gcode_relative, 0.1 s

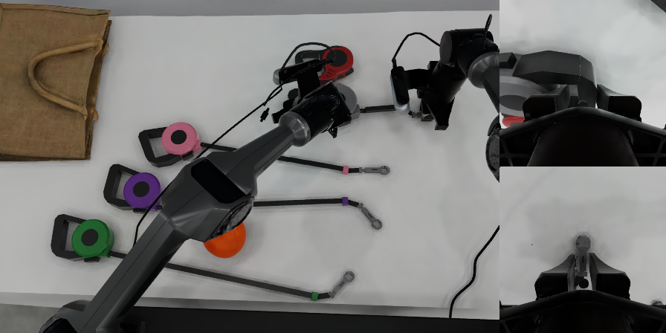R 490 -265 17, 1 0 -100, -100 -1 -1, 17. L 488 -4 26, 47 18 -86, -32 95 3, 36. Camera 10 15 864, 38 9 -92, 5 -100 -7

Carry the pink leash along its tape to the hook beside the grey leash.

T1 G91 G1 X0.3 Y0.2 Z10.3 A0.0 B0.0 C0.0 S18.1
T2 G91 G1 X-1.0 Y0.5 Z8.4 A0.1 B0.1 C0.0 S36.5
